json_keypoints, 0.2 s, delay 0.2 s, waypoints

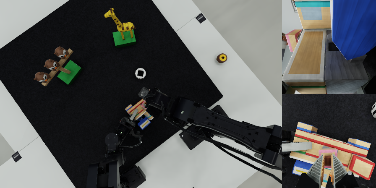R 270 -68 133, 31 39 -87, 37 -89 -27, 12. L 271 7 64, 38 -89 -24, -2 25 -97, 62. Camera 294 -49 833, 5 -3 -100, -57 -82 0
{"right": {"points": [233.1, -114.9, 237.3, 264.2, -53.5, 137.7, 276.0, -82.1, 128.9]}, "left": {"points": [225.7, 114.3, 93.3, 270.7, 17.7, 24.4, 272.3, -3.2, 104.2]}}

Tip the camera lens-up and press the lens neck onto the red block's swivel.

{"right": {"points": [234.1, -114.4, 239.9, 260.5, -44.1, 142.5, 279.7, -91.4, 128.1]}, "left": {"points": [225.9, 113.8, 93.7, 271.0, 14.7, 34.7, 272.7, -0.9, 93.9]}}
